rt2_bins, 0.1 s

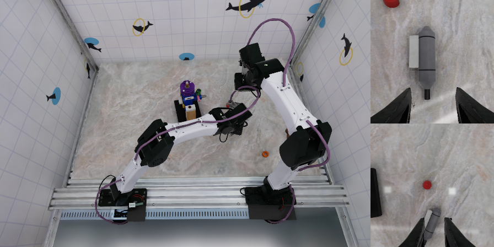R 398 -206 240, 50 1 -87, 2 -100 -1, 19. L 296 -180 87, 46 -34 -82, -37 -91 17, 42. Camera -174 2 945, 49 4 -87, 0 -100 -4

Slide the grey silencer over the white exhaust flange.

0 128 128 128 128 128 128 205 128 128 129 128 128 129 138
